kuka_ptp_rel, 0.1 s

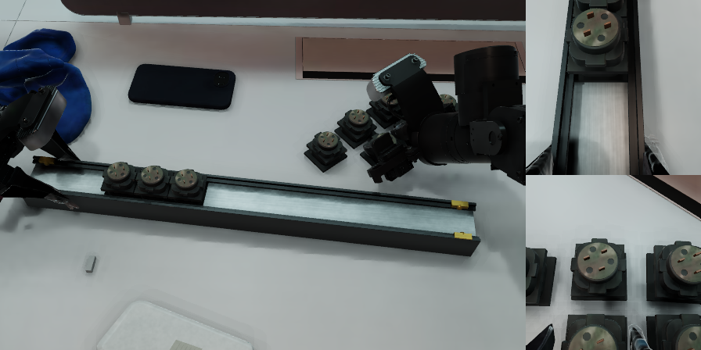R joints 7 122 89 -14 -21 -24, 540 -164 33, 54 44 -72, 63 -78 -1, 49. L joints 8 149 140 -93 43 110, 471 247 38, -9 -71 -70, -99 11 2, 54. Camera 80 -13 593, 58 1 -81, 2 -100 0

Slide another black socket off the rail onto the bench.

R: PTP_REL {A1 -0.09, A2 -0.86, A3 0.48, A4 -1.53, A5 -0.08, A6 -0.09}
R: GRIP(49.0)
L: GRIP(12.7)
